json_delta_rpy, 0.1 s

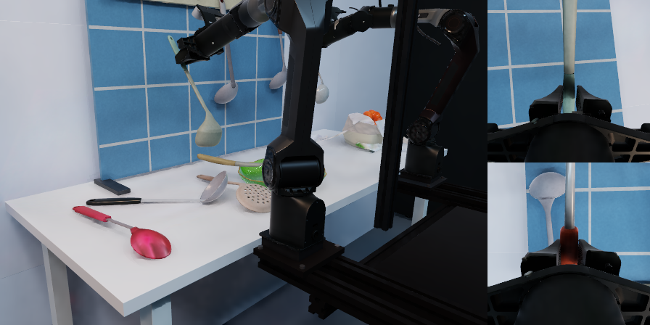R 405 -286 382, 94 -4 -34, 5 100 1, 18. L 442 193 340, 89 14 -44, -11 99 10, 19. Camera -402 839 358, 67 -69 -27, -72 -70 1

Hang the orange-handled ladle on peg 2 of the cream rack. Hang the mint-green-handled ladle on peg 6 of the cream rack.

{"right": {"position": {"x": 0.5, "y": 1.1, "z": 2.9}, "rotation": {"roll": 0.0, "pitch": -0.5, "yaw": 0.2}, "grip": 0.00}, "left": {"position": {"x": 3.9, "y": -7.6, "z": 12.3}, "rotation": {"roll": -0.4, "pitch": -2.5, "yaw": -0.9}, "grip": 0.00}}
